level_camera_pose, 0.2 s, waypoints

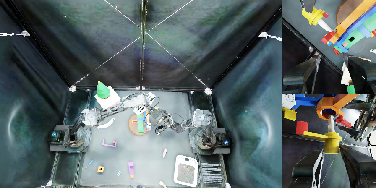R 139 1024 377, -74 -49 46, 6 -73 -68, 25. L 46 964 385, 14 97 22, -67 25 -70, 40. Camera 1256, 2 90 44, 100 -2 0
R535756344426451546506427432025 L511741346514597522433525430040

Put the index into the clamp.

R534757344425451545507427432000 L512741346514597522433526430040
